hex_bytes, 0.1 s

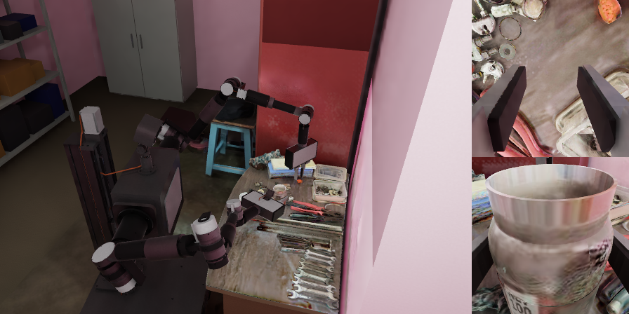R 177 1045 1246, 60 21 77, 79 0 -61, 59. L 283 1057 1397, 1 100 0, 79 0 61, 29. Base. Camera 1146, 0 56 83, 100 0 0

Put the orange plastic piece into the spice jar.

800800800800800800C978488908647FA7FB6ADA62800800800
